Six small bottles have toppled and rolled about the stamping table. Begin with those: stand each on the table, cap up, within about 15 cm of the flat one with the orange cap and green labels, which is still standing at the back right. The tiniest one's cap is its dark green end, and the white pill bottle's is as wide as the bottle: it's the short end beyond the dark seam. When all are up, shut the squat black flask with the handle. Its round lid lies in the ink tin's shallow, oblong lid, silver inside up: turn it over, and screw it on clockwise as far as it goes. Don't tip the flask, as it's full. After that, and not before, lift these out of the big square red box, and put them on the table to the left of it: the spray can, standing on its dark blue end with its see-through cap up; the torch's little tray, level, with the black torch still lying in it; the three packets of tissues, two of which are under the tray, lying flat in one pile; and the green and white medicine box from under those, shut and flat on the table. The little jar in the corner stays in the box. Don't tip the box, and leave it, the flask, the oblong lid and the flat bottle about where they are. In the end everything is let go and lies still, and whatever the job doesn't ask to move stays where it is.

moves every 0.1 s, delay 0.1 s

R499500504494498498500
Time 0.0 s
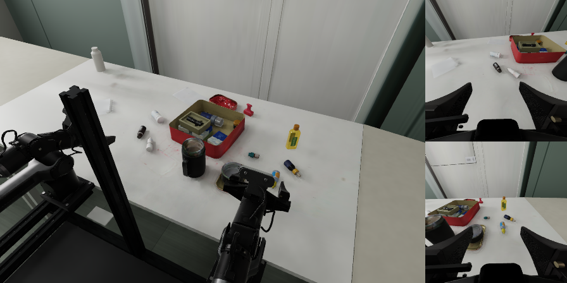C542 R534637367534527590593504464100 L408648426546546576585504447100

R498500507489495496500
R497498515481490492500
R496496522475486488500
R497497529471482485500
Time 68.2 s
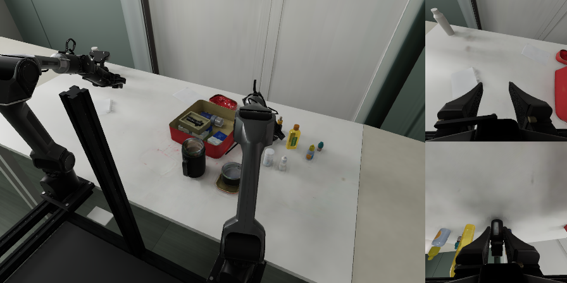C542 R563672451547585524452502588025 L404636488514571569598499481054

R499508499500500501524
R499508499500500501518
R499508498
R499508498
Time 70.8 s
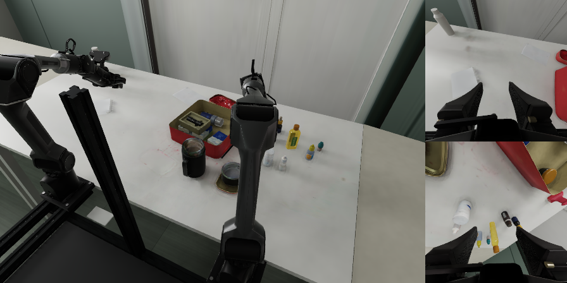C542 R549651435534592519494482598087 L404636488514571569598499481054

R455489454506535521507
R455491454506535521500
R455493454504536520500
R455494455503536520500
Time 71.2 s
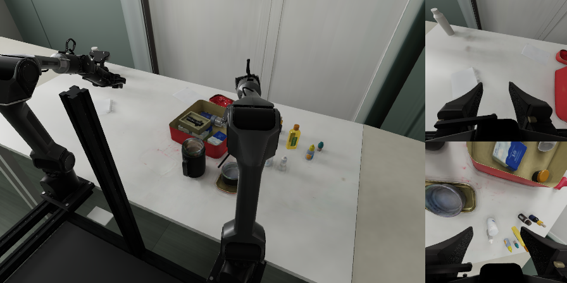C542 R536648420521597515537478590099 L404636488514571569598499481054

R457497456500535519500
R460500458498533518500
R466505465494527514500
R472509471490522511500
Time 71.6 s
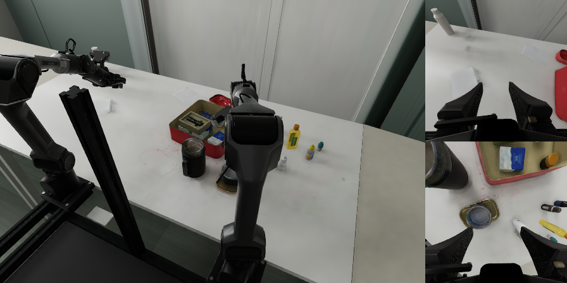C542 R525648406507599510572488568099 L404636488514571569598499481054

R481513482492513507500
R488516489494506505500
R492513495496501503500
R494508498
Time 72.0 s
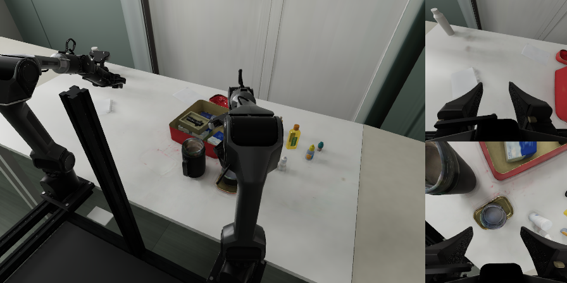C542 R520652400502600500582498557099 L404636488514571569598499481054

R495502501
R495501501
R495501501
R495500501
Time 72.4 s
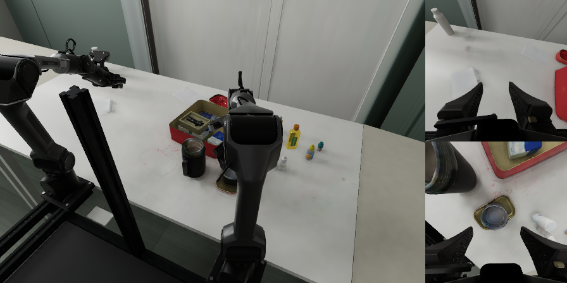C542 R520653400501600499582499557099 L404636488514571569598499481054

R495500500
R497500500
R498500500
hold
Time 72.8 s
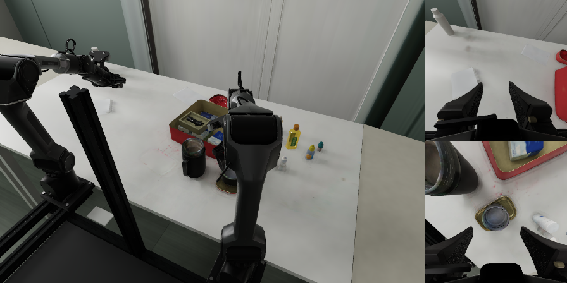C542 R519654400500600499582500557099 L404636488514571569598499481054

hold
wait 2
R500513500
R500525500
R499534501
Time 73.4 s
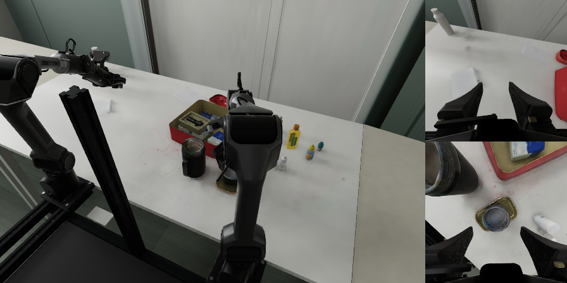C542 R519656400500600499582500557099 L404636488514571569598499481054

R499536501
R500530502
R500525502
R500518501
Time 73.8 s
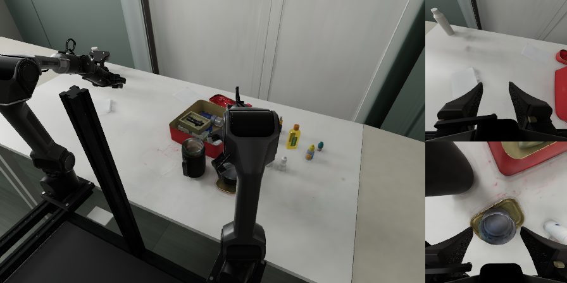C542 R519667400500600499582501558099 L404636488514571569598499481054

R500513501
R500507500
R500503500
hold
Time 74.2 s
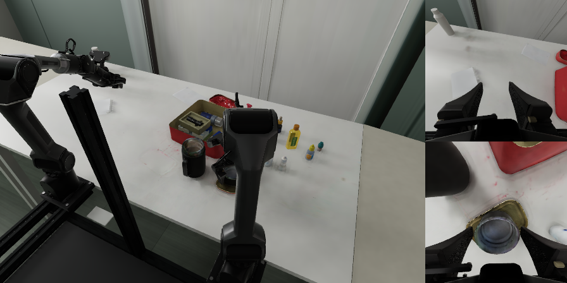C542 R519671400500600499582500558099 L404636488514571569598499481054

hold
R500501500500501500460
R500501500500501500460
R500500500500501500460
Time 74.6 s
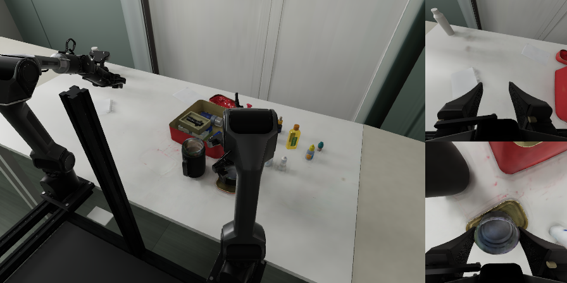C542 R519671400500600500582500558081 L404636488514571569598499481054

R500500500500500500460
R500500500500500500460
R500500500500500500460
R500491500
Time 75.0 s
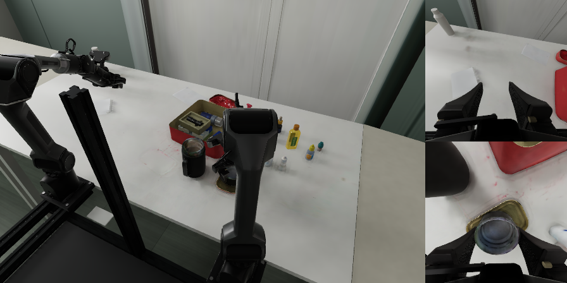C542 R519671400500600500582500558077 L404636488514571569598499481054

R500482500
R500473500
R500465501
R501466502
R501471501
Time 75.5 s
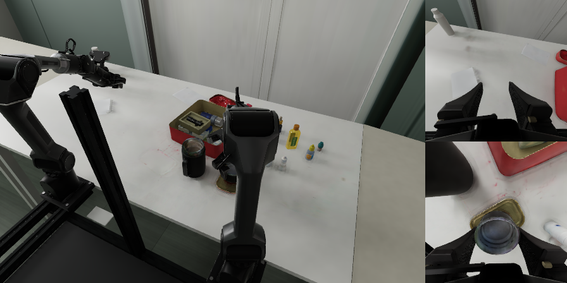C542 R519665400500600499582501558077 L404636488514571569598499481054

R500480501
R501486501
R501490501
R501491502
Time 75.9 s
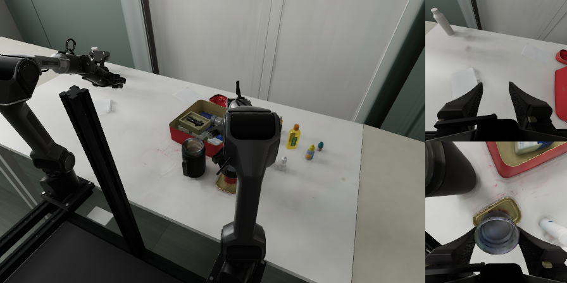C542 R518661400500600499582501558077 L404636488514571569598499481054

R500491502
R501491502
R501493502
R500496501
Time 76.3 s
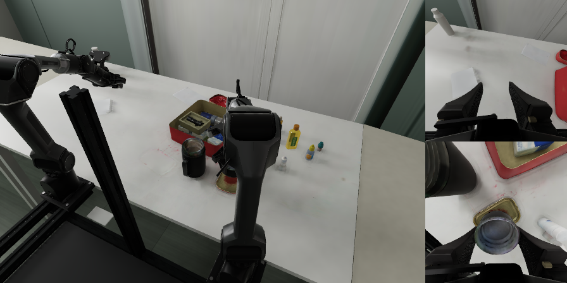C542 R518660400500600499582500558077 L404636488514571569598499481054

hold
hold
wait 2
R496488506504500506490 L510499492501498494500
R492477513509499511490 L521498485502495488500
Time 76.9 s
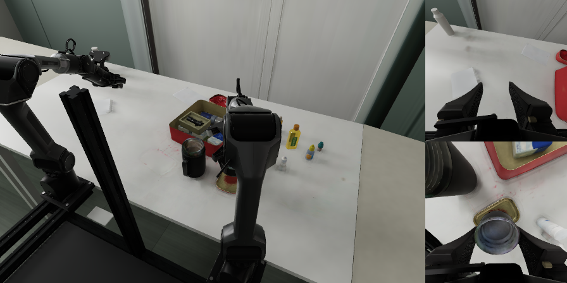C542 R518659400499600500582500558077 L404636487515571569598498481054

R485460522516497519490 L537496474503492477500
R480450527521495524490 L549494467504490468500
R472446530524493528490 L553493463503491464500
R466446531525492529490 L554491462502492460500
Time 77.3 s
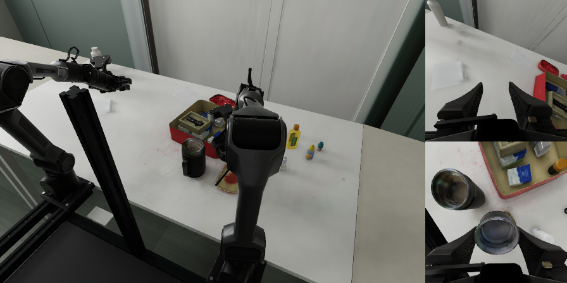C542 R513646407478596518580507560077 L416635479525563573596475489054

R459448531524491529490 L553490461500494459540
R455449531524491529490 L551489461498496459540
R455453529523491527490 L549488461495499458530
R458457527521492525490 L548488461494501459510
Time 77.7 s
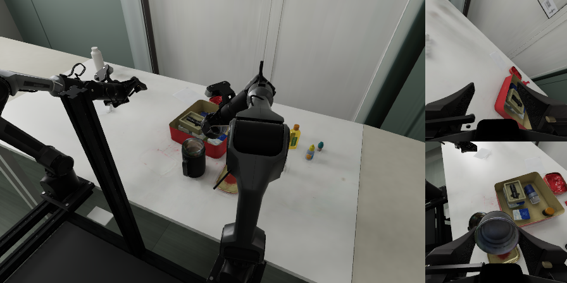C542 R500629417447576537570515570077 L433632465544548576576436496093

R465465524518494521490 L548487460493504460500
R469473521515495518490 L545486460492506461500
R476481517511497514490 L542485461489507461500
R482486514508498511490 L541484460487509462500
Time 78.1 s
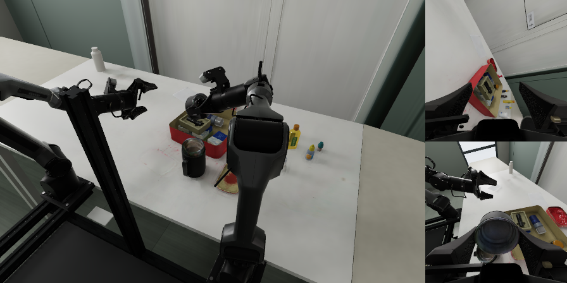C542 R489617423428552546561516578077 L449628452565529570540408501099

R490494511505499506490 L542486459485511464500
R496500508502500503490 L541488459484513466500
R499503506 L537488460484513469500
R500503505 L534489461484513471500
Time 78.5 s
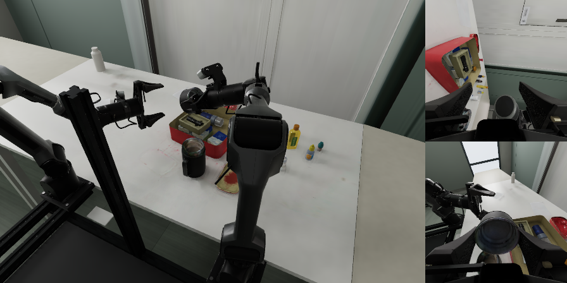C542 R486614425424545547559516580077 L462622439580509559500401515099

R500503505 L529491467486512476500
R500503505 L524492472487511479500
R500503504 L517495480489508485500
R500502502 L514497484492507489500
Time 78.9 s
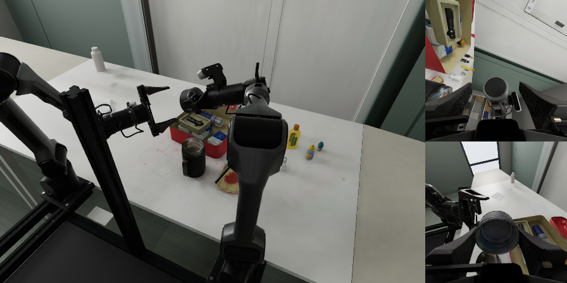C542 R486614426424545547559516579077 L471618428588494548476408532099

L509499490496504494500
L506500495498502497500
L504501497
L504502498
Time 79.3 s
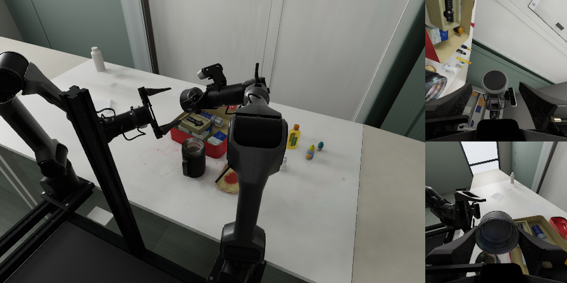C542 R486615427424544548559516579077 L472617425589489545470412538099

L504502498
L504502498
L503501499
hold
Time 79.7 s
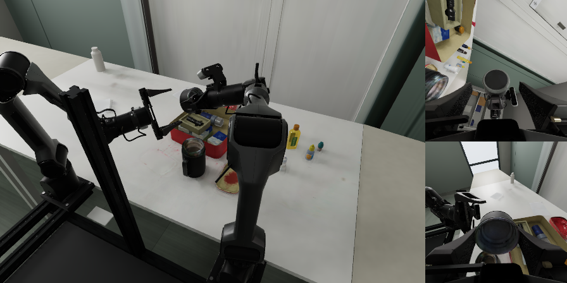C542 R486615427424544548559516579077 L473617425589490544471412538099

hold
hold
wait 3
L510497502
L520494503
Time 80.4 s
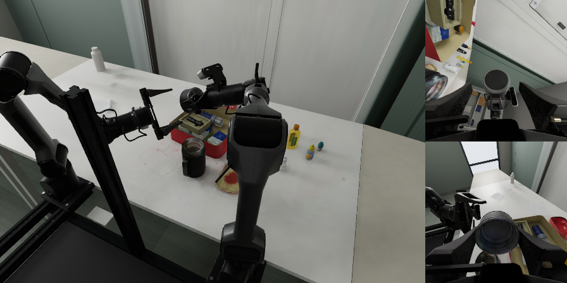C542 R486615427424544548559516579077 L474617425589489544471412538099

L527492504
L529494504
L525497503
L521499502
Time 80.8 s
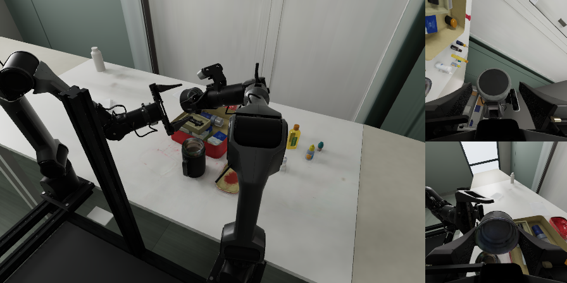C542 R486615427424544548559516579077 L482613426589488544469412537099

L515501502
L512501501
L507502500
L503503500
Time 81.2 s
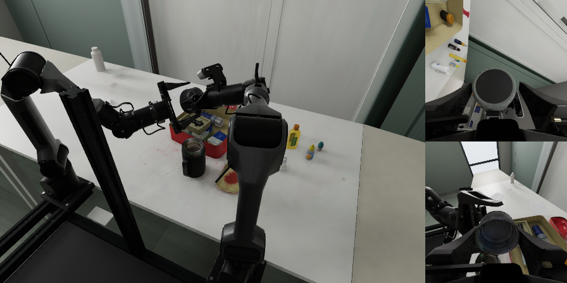C542 R486615427424544548559516579077 L488612427589488544470412537099

L501503500
L501503500
L500503500500500502460
L500503500500500502460
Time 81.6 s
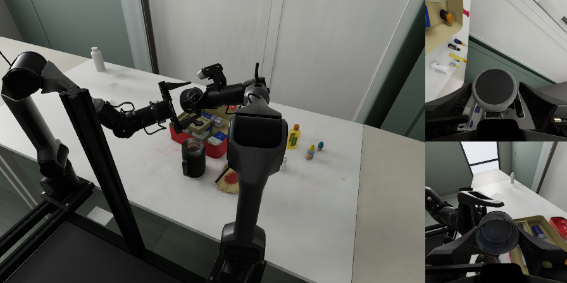C542 R486615427424544548559516579077 L488612427589488544470412537091

L500503500500500501460
L500501501500500501460
L500501500500500501460
L500501500500500501460
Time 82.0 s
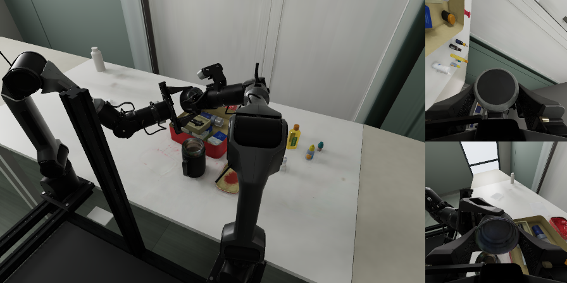C542 R486614427424544548559516579077 L488613427589489544471412537077

hold
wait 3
R500500500500500500516
R500500500500500499516
R500500500500500499513
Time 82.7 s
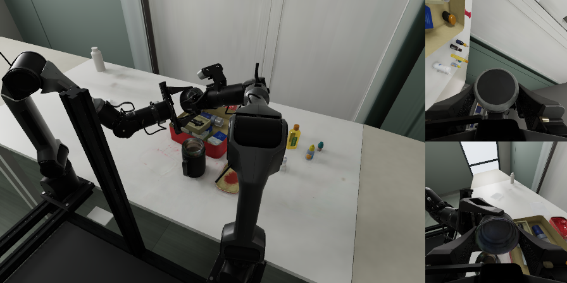C542 R486615427424544548559516579085 L488614427589491544472411537077

L499496501
L499495501500500497490
L499495501500500497490
L499495500500500497490
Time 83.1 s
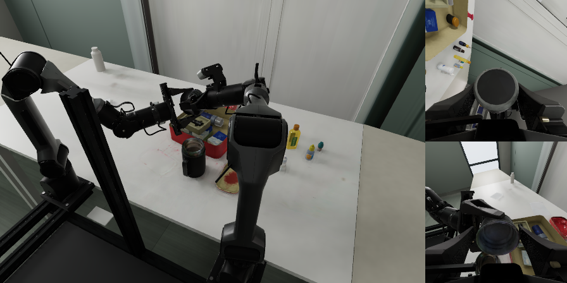C542 R486615427424544548559516579092 L489614426589492544474411538077

R510493494 L499496500
R520488487
R531492473500504494500
R539498462499508487500
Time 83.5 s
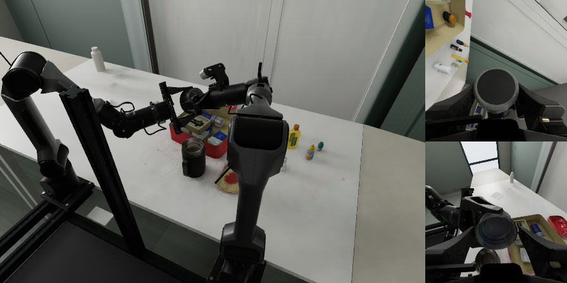C542 R489613425425546549560514579092 L488613427589490544472412538077

R533523453493506480500 L500502498504500503490
R527544450488503475500 L500503496509501506490
R520555453485500474500 L500504493516502512490
R518556457485499475500 L499507490522502516490
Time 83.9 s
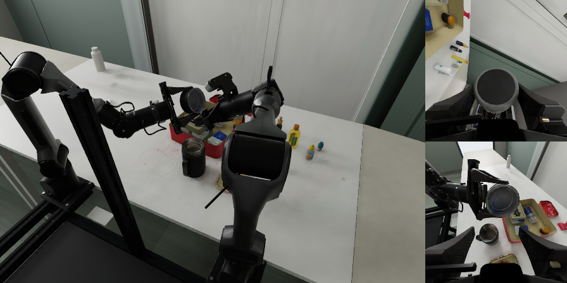C542 R499620410440564548565506575092 L489613426590490543474409533077

R514548464487498479500 L498509488528503520490
R511541469489498483500 L498510487531504522490
R508531476492498488500 L498511486534505523490
R507523482494498491500 L498511487535505523490
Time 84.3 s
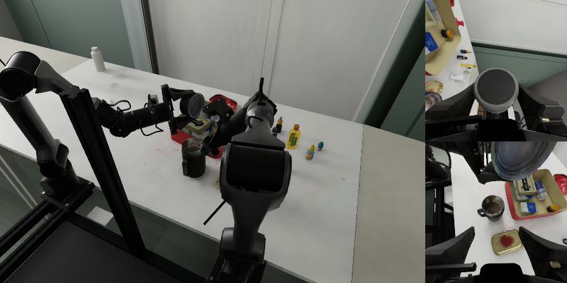C542 R503635398456583535564502577092 L488615422593496538493400505077

R504513489497499494500 L498512487535506523490
R502506494499500497500 L498512487535506523490
R501502497 L497512487535507522490
R501501498 L497512487535508522490
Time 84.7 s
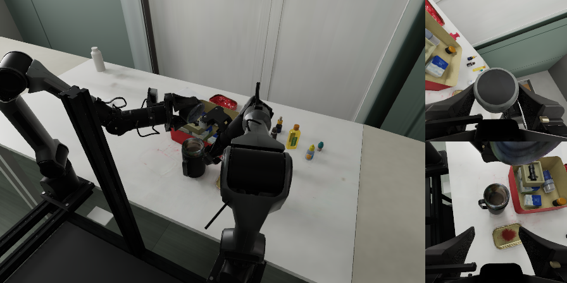C542 R504639395460586531562500578092 L488618418595505531516407467077

R501501499 L497512487535508521490
R501501499 L497513487535509521490
R501501499 L497513487535510520490
L497513486535511520490
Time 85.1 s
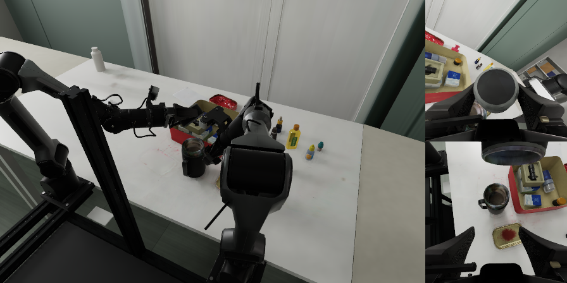C542 R504639395461586531562500578092 L487623415595515526529432433077

L498512486534512519490
L498512487532512517490
L499512488529511515490
L499512489526511513490
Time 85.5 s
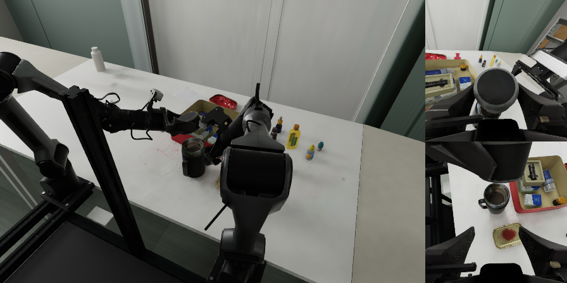C542 R504640394461586531563500578092 L485628412594526522530467410077

L500515490522510511490
L500518492519509510490
L500523493514507508490
L499528494509505506490
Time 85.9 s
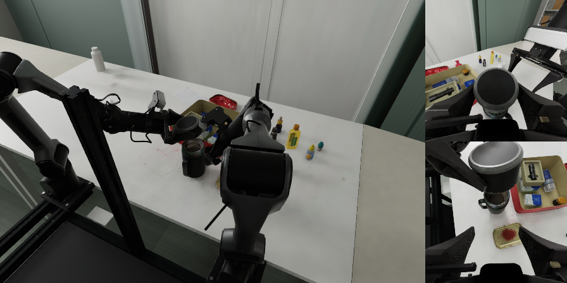C542 R504640394461586531563500578092 L485632410593531519522493403077

L499525495504503504490
L500519496
L500512497
L500507497
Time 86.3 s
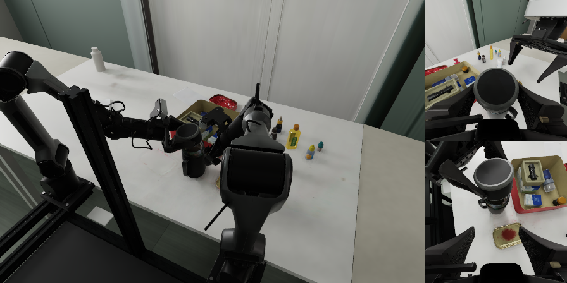C542 R504640394461586531563500578092 L485638410592534518520499402077

L500505497
L500505497
L500505497
L499505497
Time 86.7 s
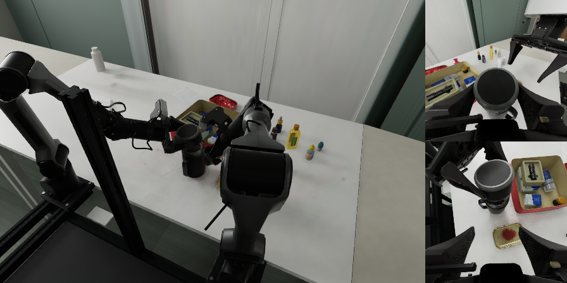C542 R504640394461586531563500578092 L485639410592534518520499402077

L499504497
L499503498
hold
hold
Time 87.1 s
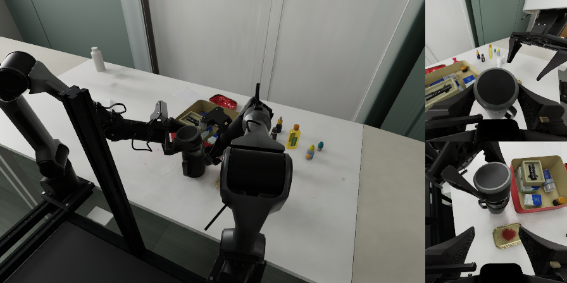C542 R504640394461586531563500578092 L485640409592535517519499402077

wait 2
L500504500
L500508500
L500511500
L500512500
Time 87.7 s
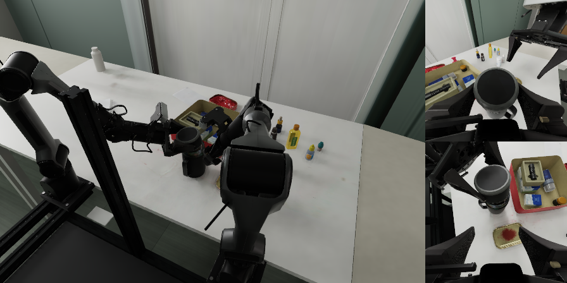C542 R504640394461586531563500578092 L484641409592535517518499402077

L505507501
L509502502
L508500503
L506500502499499501490
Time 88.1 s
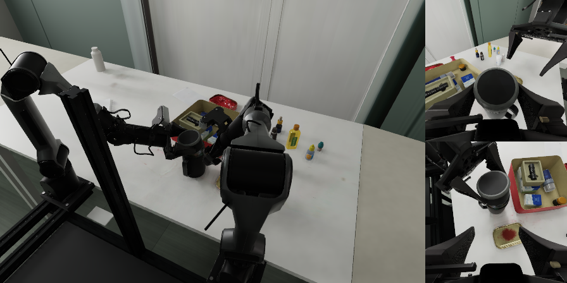C542 R504640394461586531563500578092 L486644409592534517518500402077

L504500502499499502490
L503501501499499503490
L503501501499499503490
L502501501499499503490
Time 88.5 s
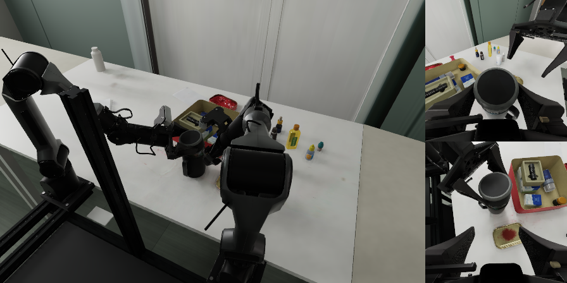C542 R504640394461586531563500578092 L487644409592536517518500402077

L501501501499499503490
L501501501498499504490
L501501501498499504490
L500502501498499504490
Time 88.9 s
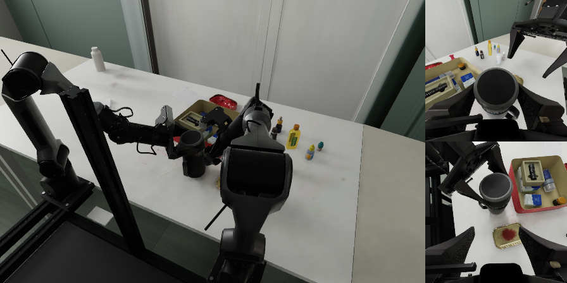C542 R504640394461586531563500578092 L487645409591538517518500402077

L500502501499500504490
L500502501499500504490
L500502501499499504490
L500502501499499504490
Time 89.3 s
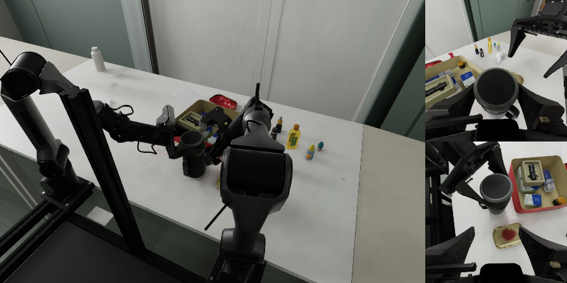C542 R504640394461586531563500578092 L487645409589541517518500402077

L500502501499500504490
L500502501499500503490
L500501501499500503490
L499501502499499503490
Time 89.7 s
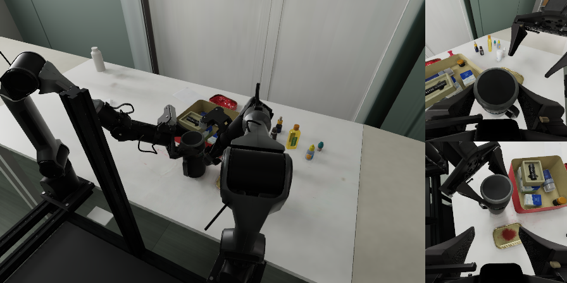C542 R504640394461586531563500578092 L487646409588544517519500402077

L499501502499499504490
L500500502499500503490
L500500501499500503490
hold
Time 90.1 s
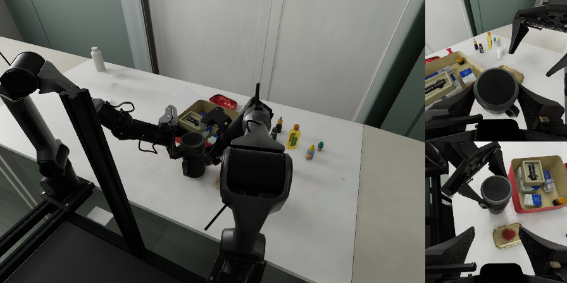C542 R504640394461586531563500578092 L487647409586548516518500402077

L500499502499499502490
L500499502
L500498502
L500498502
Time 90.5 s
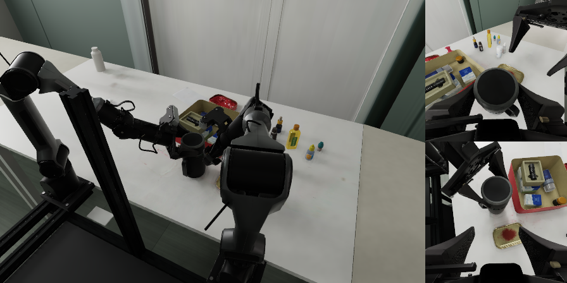C542 R504640394461586531563500578092 L487647409585550516518500402077

L501497501
L501497501
L501497500
L501498500
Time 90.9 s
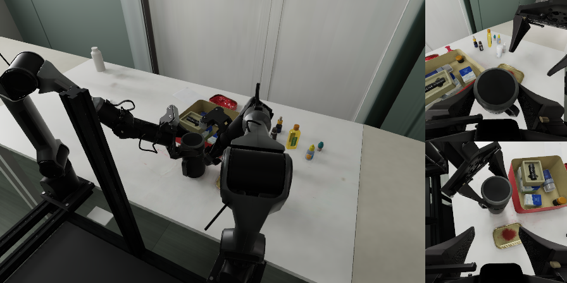C542 R504640394461586531563500578092 L487647409585550516519499402077

hold
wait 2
L500499501500500500522
L500499501500500500522
L500499500500500500518
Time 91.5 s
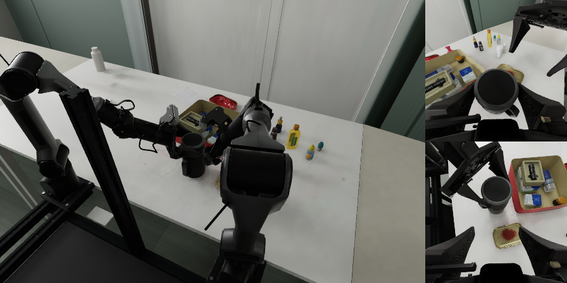C542 R504640394461586531563500578092 L487647409585550516519499402088

hold
L499503500
L499502500
L499502500
R490495507501493497506 L489503497
R481489514503486494506 L479504495499499500500
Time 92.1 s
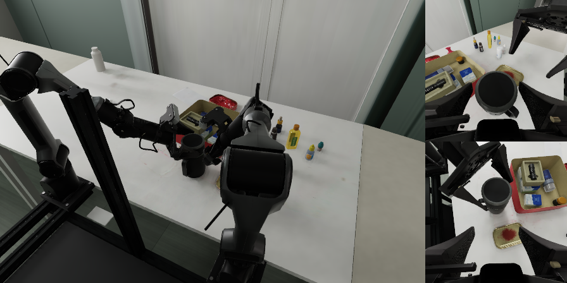C542 R504640394461587531562500578094 L487646409585550516519499402098

R469482525505476489500 L475510492497497498500
R461479532505470485500 L477515490495494496500
R461483530504471485500 L485517489495492494500
R465489525502474485500 L489516489496491494500
